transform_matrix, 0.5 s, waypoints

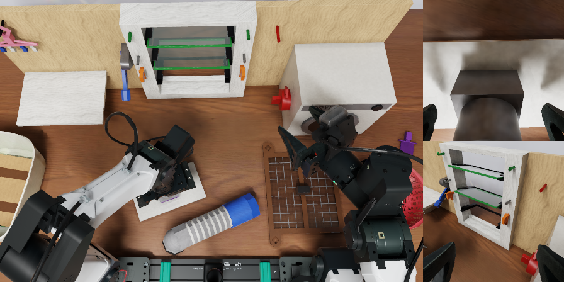R 265 -155 302, 82 54 -20, 55 -84 1, 68. L 196 118 36, 1 0 -100, 35 -94 1, 90. Camera 13 8 914, 33 0 -94, 0 -100 0
right matrix: 0.168 0.550 0.818 0.265 0.117 -0.835 0.537 -0.155 0.979 0.005 -0.204 0.302; gripper: 0.068
left matrix: 0.937 0.348 0.010 0.196 0.349 -0.937 -0.002 0.118 0.009 0.005 -1.000 0.036; gripper: 0.090

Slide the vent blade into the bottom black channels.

right matrix: 0.165 0.549 0.819 0.265 0.116 -0.836 0.537 -0.155 0.979 0.007 -0.202 0.302
left matrix: 0.937 0.349 0.004 0.195 0.349 -0.937 0.003 0.119 0.004 -0.001 -1.000 0.025; gripper: 0.091
